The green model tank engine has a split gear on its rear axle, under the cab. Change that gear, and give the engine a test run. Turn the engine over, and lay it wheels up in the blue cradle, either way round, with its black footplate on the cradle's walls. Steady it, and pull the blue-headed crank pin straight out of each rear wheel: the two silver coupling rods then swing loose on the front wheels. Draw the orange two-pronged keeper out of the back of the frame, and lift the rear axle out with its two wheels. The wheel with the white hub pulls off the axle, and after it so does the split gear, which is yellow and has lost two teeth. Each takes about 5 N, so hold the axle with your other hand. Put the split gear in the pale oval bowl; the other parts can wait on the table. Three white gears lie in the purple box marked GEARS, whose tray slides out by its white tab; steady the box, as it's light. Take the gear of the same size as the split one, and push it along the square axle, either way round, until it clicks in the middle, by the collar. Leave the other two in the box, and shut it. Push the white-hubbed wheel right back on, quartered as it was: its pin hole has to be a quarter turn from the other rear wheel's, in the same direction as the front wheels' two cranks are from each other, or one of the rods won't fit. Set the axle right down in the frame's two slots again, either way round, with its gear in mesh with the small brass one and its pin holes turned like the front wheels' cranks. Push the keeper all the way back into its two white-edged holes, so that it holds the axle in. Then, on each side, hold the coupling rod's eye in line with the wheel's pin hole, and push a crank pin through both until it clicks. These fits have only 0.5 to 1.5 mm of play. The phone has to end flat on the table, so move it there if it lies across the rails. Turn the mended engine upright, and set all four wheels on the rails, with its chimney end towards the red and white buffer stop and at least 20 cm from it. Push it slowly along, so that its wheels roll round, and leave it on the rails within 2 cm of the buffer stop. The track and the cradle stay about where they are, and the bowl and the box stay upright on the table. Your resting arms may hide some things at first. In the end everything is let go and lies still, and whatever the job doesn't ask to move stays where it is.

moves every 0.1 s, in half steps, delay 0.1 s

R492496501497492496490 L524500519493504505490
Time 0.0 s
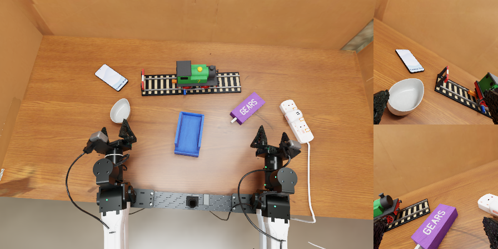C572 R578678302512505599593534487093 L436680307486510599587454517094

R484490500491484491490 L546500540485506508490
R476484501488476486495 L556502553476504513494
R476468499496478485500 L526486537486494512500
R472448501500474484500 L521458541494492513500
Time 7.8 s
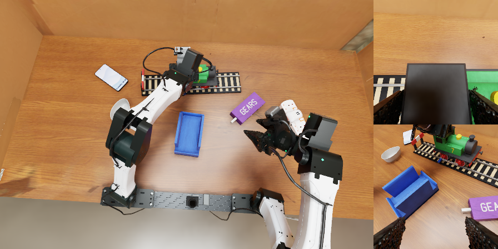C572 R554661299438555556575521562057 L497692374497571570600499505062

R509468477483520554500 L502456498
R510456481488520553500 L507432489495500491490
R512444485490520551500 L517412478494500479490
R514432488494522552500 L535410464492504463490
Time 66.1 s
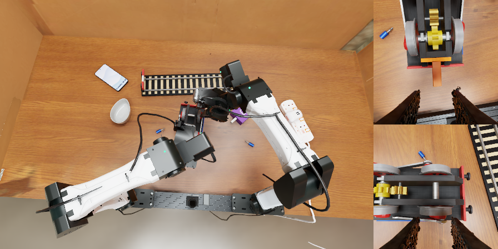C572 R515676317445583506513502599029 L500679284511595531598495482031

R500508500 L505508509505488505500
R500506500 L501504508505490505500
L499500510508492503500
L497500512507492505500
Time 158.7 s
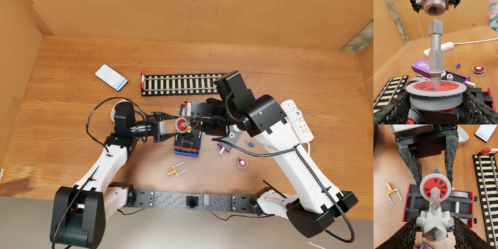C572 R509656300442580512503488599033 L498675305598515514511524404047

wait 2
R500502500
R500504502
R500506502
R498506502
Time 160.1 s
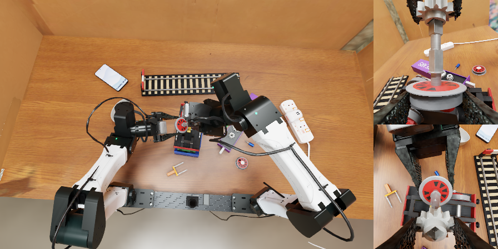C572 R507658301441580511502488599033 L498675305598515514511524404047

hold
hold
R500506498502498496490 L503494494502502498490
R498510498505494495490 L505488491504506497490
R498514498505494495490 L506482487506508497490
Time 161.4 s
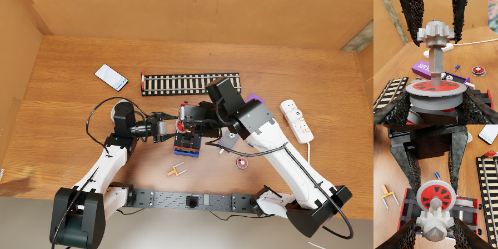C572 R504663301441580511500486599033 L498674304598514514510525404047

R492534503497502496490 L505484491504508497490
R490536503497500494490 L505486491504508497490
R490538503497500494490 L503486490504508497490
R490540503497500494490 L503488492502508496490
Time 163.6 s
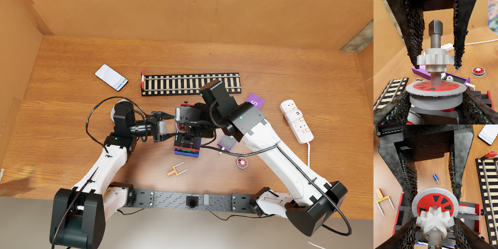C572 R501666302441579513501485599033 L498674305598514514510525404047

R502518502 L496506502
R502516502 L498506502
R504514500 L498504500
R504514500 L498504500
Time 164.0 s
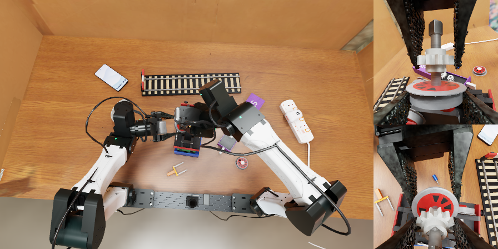C572 R501666302441579513501484599033 L498674305598515515511526404047

R504514500 L498504500
R504514500 L500504500
R504514500 L500504500
R504514500 L500504500
R504514500 L500504500
R504514500 L500504500
R504514500
R504512500
R504512500
R504510498
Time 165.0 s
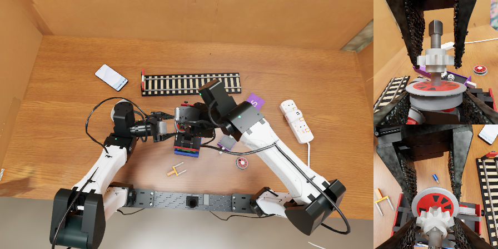C572 R501667302441580513501485599033 L497675305598515515511526404047

R504508498
R504508498
R504508498
R504508498
R504508498
R504508498
R504508500
R504508498
R504508498
R504508498498500496537
R504508500498500496537
R504502500500500498523 L498506500
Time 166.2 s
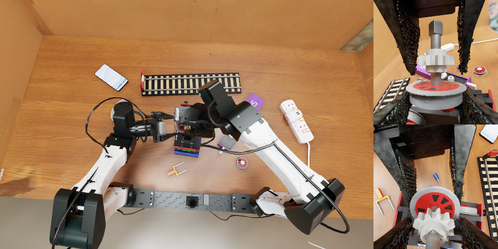C572 R501669302442581511501487599056 L498673304598513513509527404047

R504478500506500503500 L497512510494494503490
R502474500508500503500 L496514514496492503490
R502474500507500505500 L496512514496492503490
R500474500507500505500 L496512514496492503490
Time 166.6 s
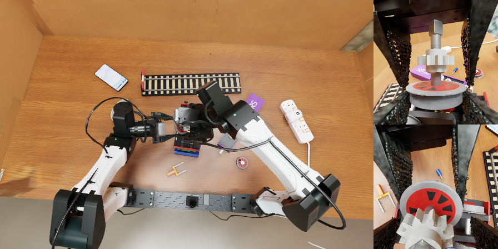C572 R501671302444582510501488599068 L498673303599512511508527404047

R500478500505500505500 L497512512496492503490
R498486502 L499510510498494504490
R498492504 L499508506
R512474499 L500506504
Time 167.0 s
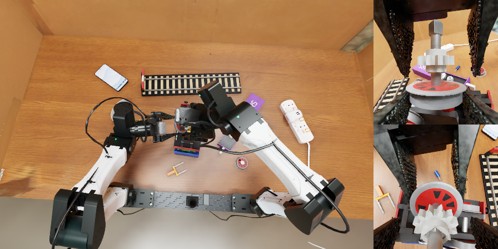C572 R501669302443581512501486599068 L498674305598514514510526404047

R525452495 L500502500
R533434494
R536422500507498507500
R547440496504500502500
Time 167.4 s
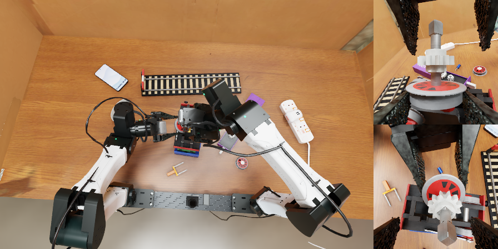C572 R506664300445583511500487599068 L497674305598515515511525404047

R556462491502502498500
R558500485499504494500
R556528483497506490500
R559558477492508483500
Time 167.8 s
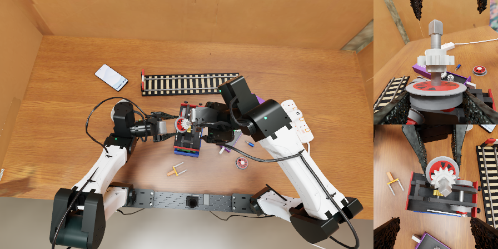C572 R515658297446583513502486599068 L497674305598515515511525404047

R546560483490508483500
R550562484490510481500
R557566481490510481500
R567574476488512478500
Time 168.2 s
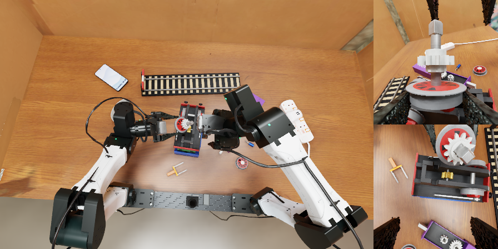C572 R522665294453588512504489599068 L497674305598515515511526404047

R552558484490510483500
R552560484490510481500
R557566479490510481500
R568576474489512476500
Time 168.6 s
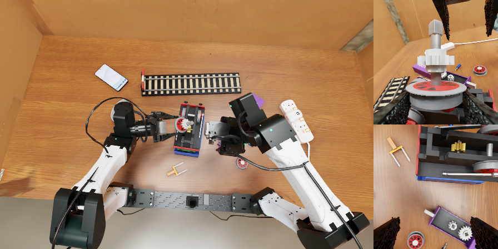C572 R529673290462592510507492599068 L497674305598515515511526404047

R553556482492510483500
R552556484492510481500
R557564481492510481500
R565574476491512477500
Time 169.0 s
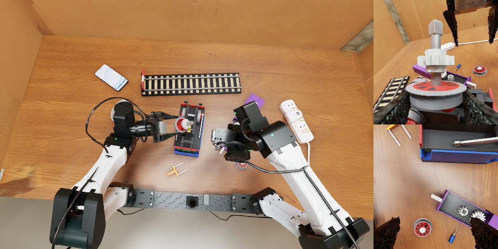C572 R537681287471595508512495599068 L497674305598515515511526404047

R551558482492508483500
R551556482492508481500
R557562481492510481500
R568572474491512477500
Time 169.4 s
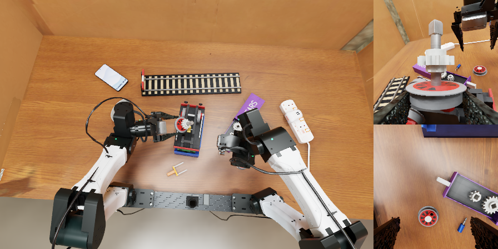C572 R545690283479598506515497599068 L497674305598515515511526404047

R553556480492508483500
R553556480492508481500
R553556480492508481500
R555560474490508481500
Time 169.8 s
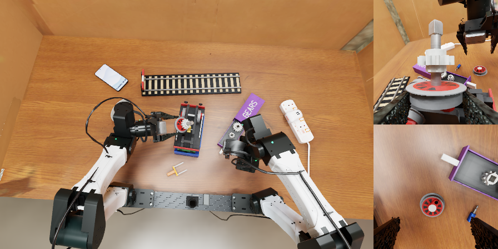C572 R553698280488599504520499598068 L497674305598515515511526404047

R549552478492508483500
R538542482493506487500
R528538485495504489500
R522538488495504493500
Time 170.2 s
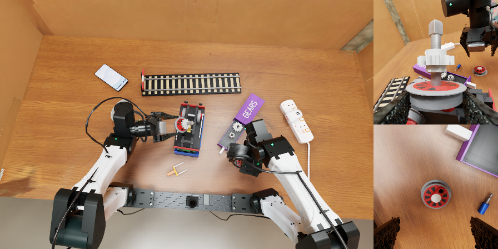C572 R558704278495600502523499597068 L497674305598515515511526404047

R518538488495504493500
R516534488495504495500
R514534486493502495500
R514534486493502495500
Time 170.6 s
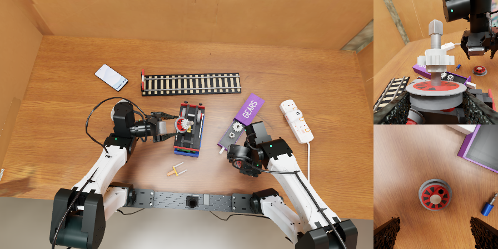C572 R559707278496600502523498597068 L498674305598515515511526404047

R514534486493502495500
R514532486491504495500
R514526486491504495500
R512522487493504495500
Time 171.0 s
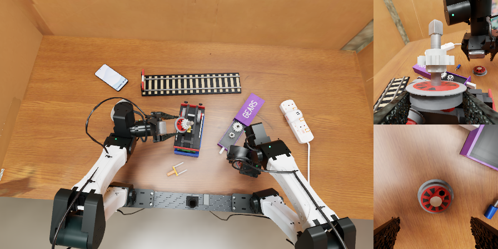C572 R560710278497600502523498597068 L498674305598514515511526404047

R512520487492504497500
R512520487492504497500
R510518487492502497500
R510518487492502497500
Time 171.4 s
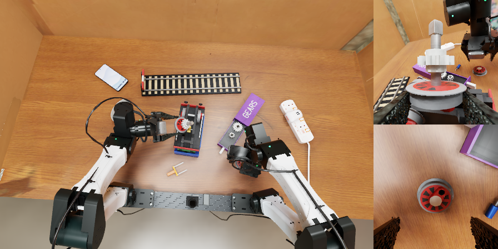C572 R560710278497600502524499597068 L498674305598514515511526404047

R507514489494502497500
R505508495
R502504498
hold
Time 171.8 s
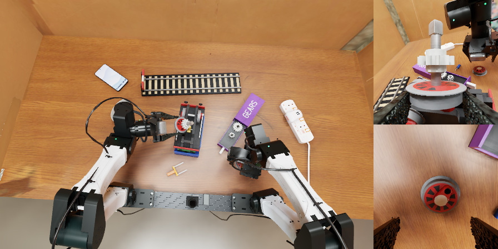C572 R561712276498600499524501597068 L498674305598514515511526404047

hold
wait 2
R495508505
R491514509500504500500
R491520509
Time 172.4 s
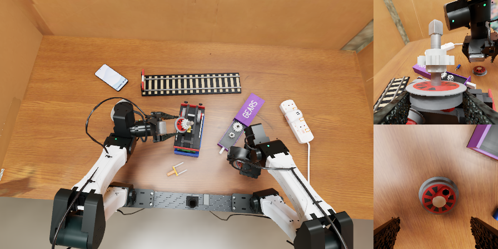C572 R561713277499600500525501597068 L498674305598514515511526404047

R491524507498506500500
R494526501
R494524497
R495520495
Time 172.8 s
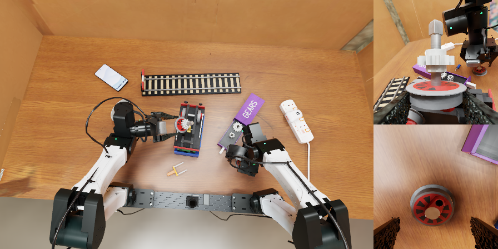C572 R561717279499600499528501596068 L498674305598514515511526404047

R494512497
R496510498
R496512500
R494516497
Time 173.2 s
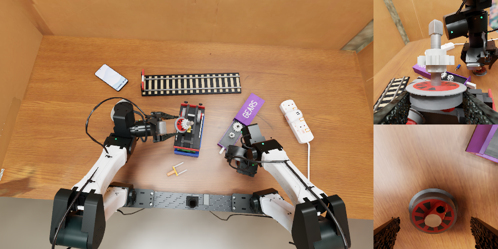C572 R561720279499600499528501596068 L498674305598514515511526404047

R497516496
R497510496
R496504498
R494500499
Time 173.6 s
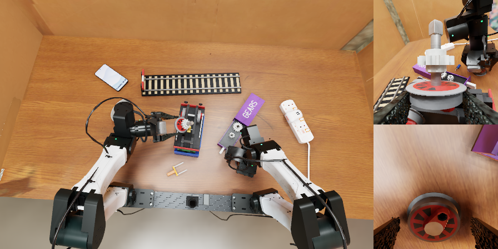C572 R561722278499600499528501596068 L498674305598514515511526404047

R494500499
R494500499
R496500500
hold
hold
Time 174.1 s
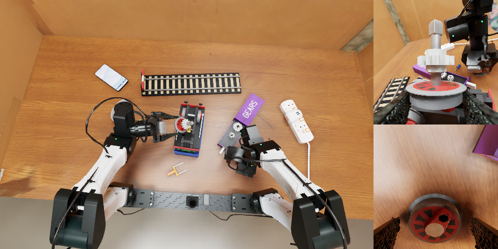C572 R560722278499600499528502596068 L498674305598514515511526404047

hold
hold
hold
R498500500500500500461
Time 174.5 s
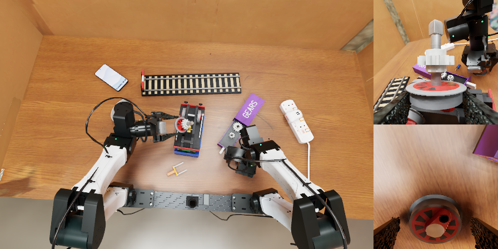C572 R560722278499600499528502596068 L498674305598514515511526404047

R498500500500500500461
R500500500500500500482
R500500500500500500483
R500500500500500500483
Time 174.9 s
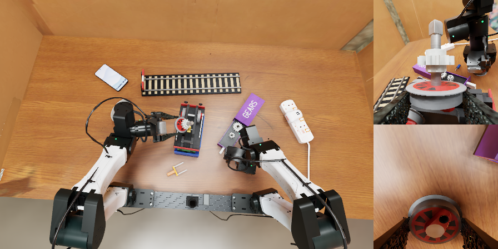C572 R560722278499600499528502596047 L498674305598515515511526404047

R500500500500500500483
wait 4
R496468500500500502490
R494438499
R465402520506500515490
R437382553519500524490
R417376556520500535490
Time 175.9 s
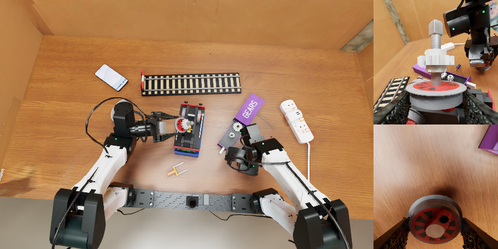C572 R559714277499600496527505596047 L498674305598515515511526404047

R408376547516500538490
R402376545513500542490
R400374542513502542490
R400374540511502544490
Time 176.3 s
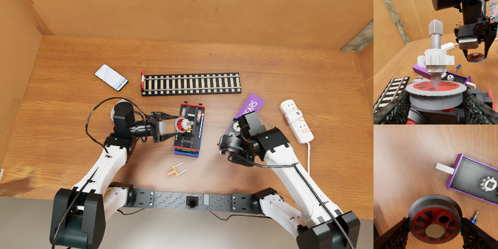C572 R547696284484599504525500597047 L498674305598515515511526404047

R403374537507502541490
R403374533507500541490
R404374531507500541490
R404372529505500543490
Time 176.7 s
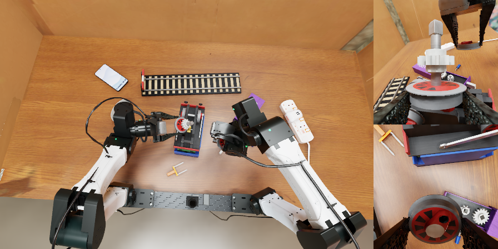C572 R533678291467594510525499597047 L498674305598515515511526404047

R406372525503498543490
R406374525503498541490
R407376523503498541490
R428420513502498531490
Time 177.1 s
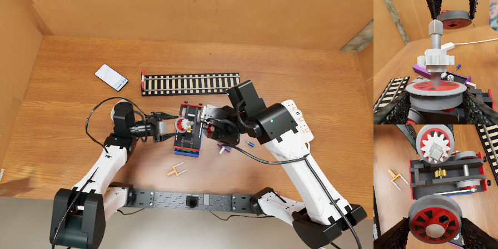C572 R519660297450586514524498597047 L498674305598515515511526404047

R453460502500500520490
R468486500499500512490
R474492501499500510490
R478498499497498508490
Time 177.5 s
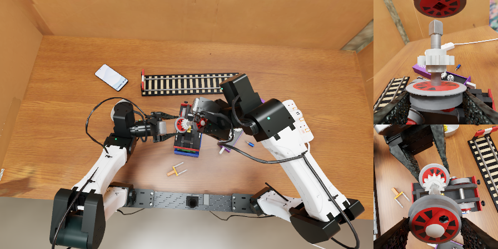C572 R512654299443581515525499597047 L498674305598515515511526404047

R484500498495498505490
R486506496496498503490
R484508496
R487508494
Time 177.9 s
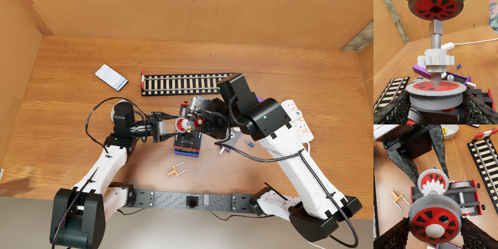C572 R510655300443580516525499597047 L498674305598515515511526404047

R491504495
R493502495
R495500495
R495500495
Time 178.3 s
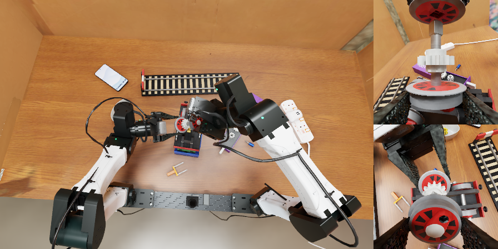C572 R509656300442580515525500597047 L498674305598515515511526404047

R495498495
R494498497
R494498497
R496498498
R496498498
R496498498
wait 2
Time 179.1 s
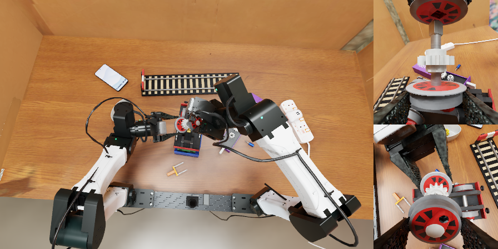C572 R509656299442580514524501597047 L498674305598515515511526404047

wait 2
R500500502
R498500504
R497502506
R497502506
R496502503
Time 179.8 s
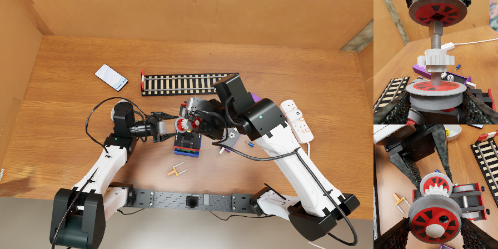C572 R508656300441580514524501597047 L498674305598515515511526404047

R496502502
R496504502
R498508502
R498510502
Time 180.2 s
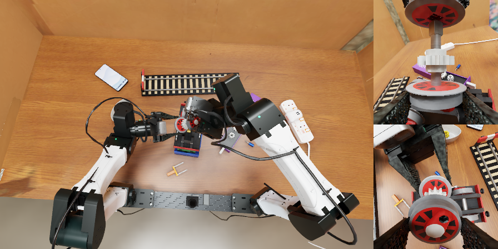C572 R507656300441579514524500597047 L498674305598515515511526404047

R498512500
R498510500
R500510500
R500508500
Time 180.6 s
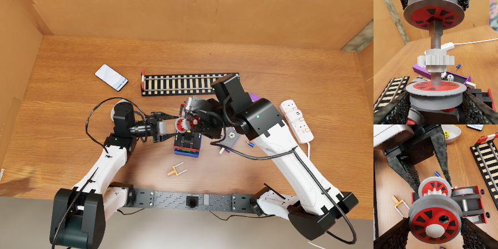C572 R507657301441579514524501597047 L497674305598515515511525404047

R500508500
R500508500
R500508500
R500508500
R500504500
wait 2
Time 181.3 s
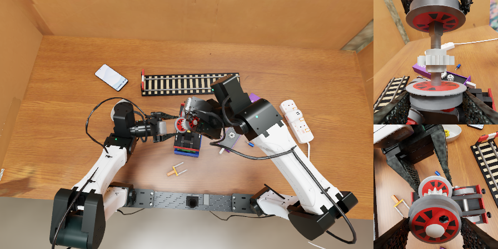C572 R507658301441580514524501597047 L497674305598515515511525404047

hold
R502506500496498502490 L505490495502506496490
R502512500494498501490 L508484487505510495490
R500516498494498501490 L510478483505514495490
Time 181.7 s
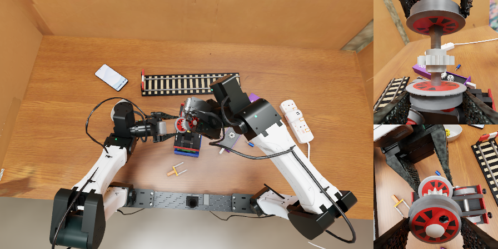C572 R507658300441580513524501597047 L498674305598514515510526404047

R498520496492496499490 L511476479505516495490
R498522500494498497490 L508476483507514495490
R497522506497502496490 L508474487509512495490
R495524505 L507472489511512493490
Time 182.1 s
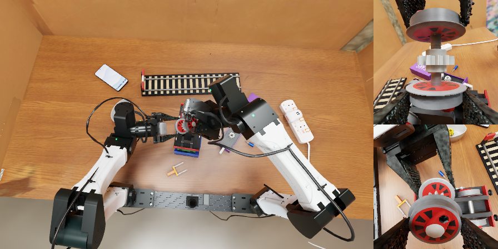C572 R506660300440580510522504597047 L498674304598514513509524403047

R493528507 L507472489511512493490
R493528505 L508470487511514493490
R494528499495500495490 L510470481509516493490
R496522498496498498490 L508472483509514493490
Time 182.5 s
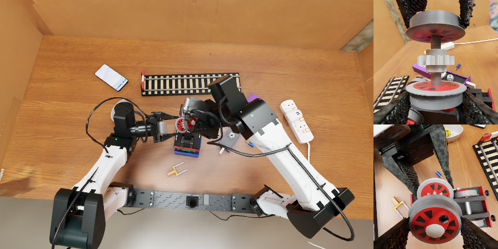C572 R505660301440579512524503597047 L498675305598515515511525404047

R498516498 L506476487509512493490
R500512498 L503480490507510495490
R500510498498498498490 L503482490507510495490
R500506500 L503486494504508497490
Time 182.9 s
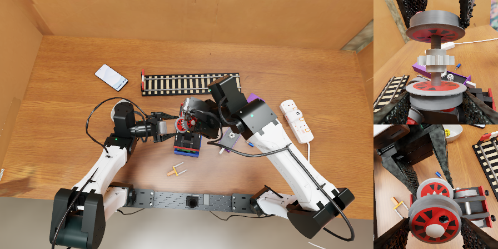C572 R505661301440579513524503597047 L498675305598515515511525404047

R500502500500498500490 L500490496504506497490
L500488496504506497490
L500488496504506497490
L502488496504506497490
L502488496504506497490
L500488496504506497490
L500488496504506497490
L502488496504506497490
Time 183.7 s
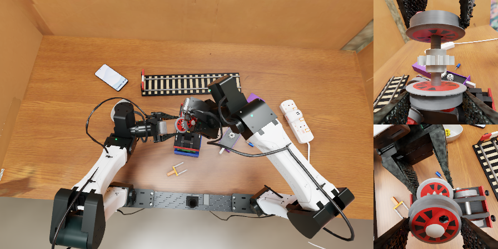C572 R505661301440579513524503597047 L498675305598515515511524404047

L502488496504506497490
L502490496
L502490496
L502490496
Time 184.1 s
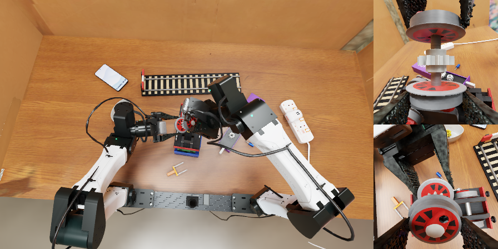C572 R505661301440579512523503597047 L497675305598515515511525404047

L502490496
R502504502 L502492496
R502504502 L502492496
R502504502 L502492496
R502506502 L502494498
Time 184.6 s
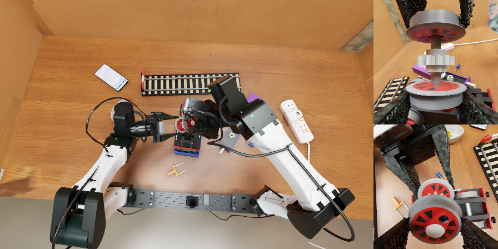C572 R505660301439579512523502597047 L497674305598514514510525404047

R502506502 L502494498
R504506502 L502494498
R504506502 L502494498
R502506502 L502494498
R502506502 L502494498
R504506502 L500494498
R504508502 L500496498
R502508504 L500496498
R503510504
R503510504
R503510504498502498519
